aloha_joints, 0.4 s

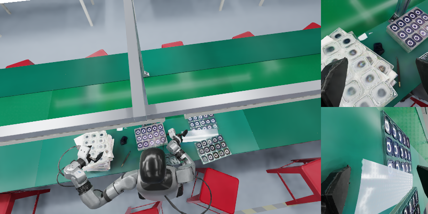R joints -29 -15 32 -1 24 72 -62, 320 -191 42, 70 -56 -44, 4 -59 81, 80. L joints 52 68 92 -5 -45 46 -81, 162 348 283, 72 -40 -57, -47 -88 3, 80. Camera -83 -34 1235, 47 0 -88, -4 -100 -2
[0.915, 1.182, 1.612, -0.095, -0.782, 0.802, -1.411, 1.00, -0.504, -0.261, 0.560, -0.019, 0.412, 1.258, -1.076, 1.00]

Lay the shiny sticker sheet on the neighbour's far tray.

[0.915, 1.182, 1.612, -0.095, -0.782, 0.802, -1.411, 1.00, -0.508, -0.291, 0.584, 0.049, 0.386, 1.209, -1.072, 1.00]
